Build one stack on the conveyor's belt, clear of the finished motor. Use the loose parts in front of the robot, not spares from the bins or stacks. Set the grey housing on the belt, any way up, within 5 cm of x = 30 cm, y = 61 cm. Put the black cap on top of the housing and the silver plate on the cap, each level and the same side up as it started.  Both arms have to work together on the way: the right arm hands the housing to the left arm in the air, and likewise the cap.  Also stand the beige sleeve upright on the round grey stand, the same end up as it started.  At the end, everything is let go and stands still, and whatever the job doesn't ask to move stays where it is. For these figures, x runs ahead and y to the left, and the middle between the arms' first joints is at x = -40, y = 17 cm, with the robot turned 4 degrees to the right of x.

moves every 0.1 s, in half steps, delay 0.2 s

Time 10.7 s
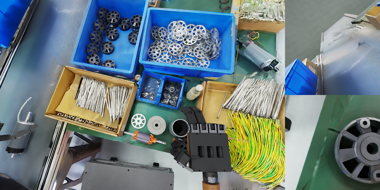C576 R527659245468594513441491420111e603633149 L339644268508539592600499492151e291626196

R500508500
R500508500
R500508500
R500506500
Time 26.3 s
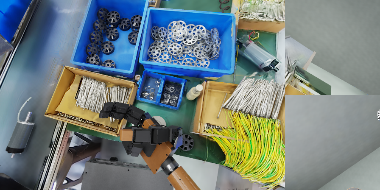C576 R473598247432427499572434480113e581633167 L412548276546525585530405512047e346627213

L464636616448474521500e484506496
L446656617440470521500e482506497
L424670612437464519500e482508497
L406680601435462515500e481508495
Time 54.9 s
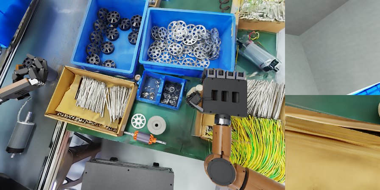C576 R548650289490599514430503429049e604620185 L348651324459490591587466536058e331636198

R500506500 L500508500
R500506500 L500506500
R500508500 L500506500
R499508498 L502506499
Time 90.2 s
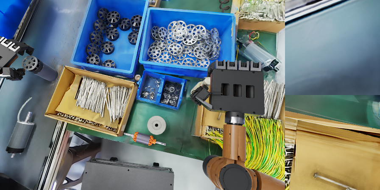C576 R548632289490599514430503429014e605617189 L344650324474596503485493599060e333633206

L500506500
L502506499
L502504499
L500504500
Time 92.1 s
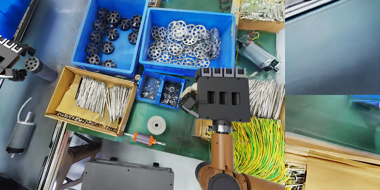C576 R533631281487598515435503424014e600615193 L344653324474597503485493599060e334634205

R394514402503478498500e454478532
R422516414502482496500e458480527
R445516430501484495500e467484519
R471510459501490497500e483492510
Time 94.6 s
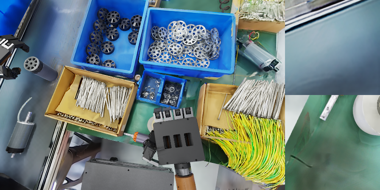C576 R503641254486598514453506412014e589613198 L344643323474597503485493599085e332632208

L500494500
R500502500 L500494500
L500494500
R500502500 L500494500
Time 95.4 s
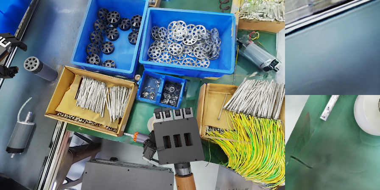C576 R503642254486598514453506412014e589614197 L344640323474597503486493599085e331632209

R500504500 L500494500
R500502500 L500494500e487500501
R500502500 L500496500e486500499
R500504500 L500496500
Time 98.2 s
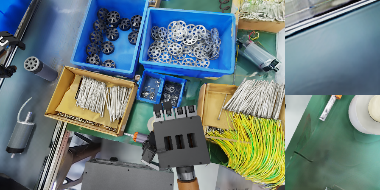C576 R503631254486598514454506412050e588614197 L344638323474597504486493599085e329631210

R500496500
hold
hold
hold
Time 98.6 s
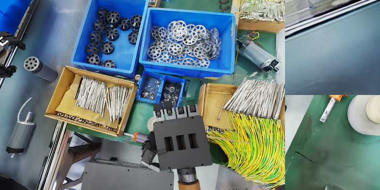C576 R503628254486598514453506412050e587614197 L344638323474597504486493599085e329631210

hold
hold
hold
hold
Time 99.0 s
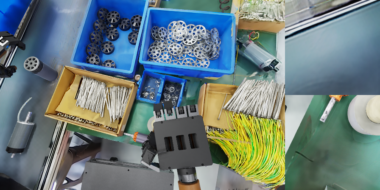C576 R503628254486598514453506412050e587614197 L344638323474597504486493599085e329631210

hold
hold
hold
hold
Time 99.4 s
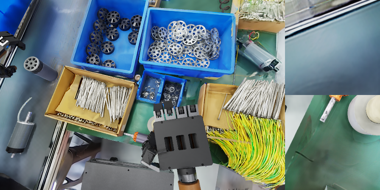C576 R503628254486598514453506412050e587614197 L344638323474597504486493599085e329631210

hold
hold
hold
hold
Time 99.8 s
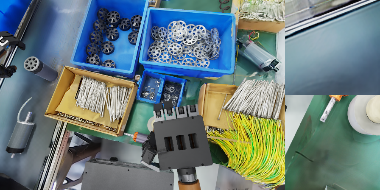C576 R503628254486598514453506412050e587614197 L344638323474597504486493599085e329631210

done
